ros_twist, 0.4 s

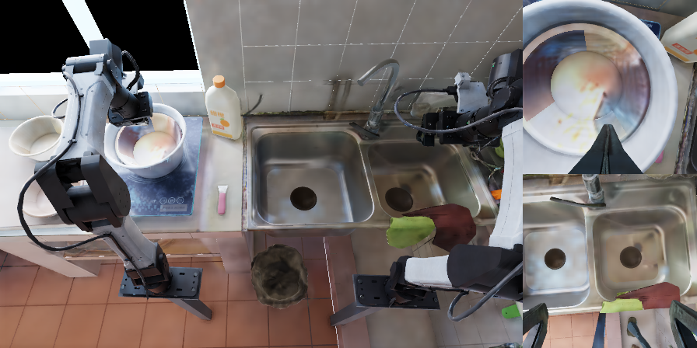R 276 -354 489, 48 0 -88, 1 -100 1, 98. L 368 368 406, 34 -4 -94, 19 -98 11, 0. Camera -157 31 1011, 52 2 -85, 4 -100 -1

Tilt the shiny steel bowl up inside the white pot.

right_twist: {linear: {x: 0.000, y: 0.000, z: 0.000}, angular: {x: 0.00, y: 0.00, z: 0.00}}
right_gripper: {position: 0.098}
left_twist: {linear: {x: 0.002, y: -0.005, z: 0.000}, angular: {x: -0.02, y: 0.00, z: 0.00}}
left_gripper: {position: 0.000}
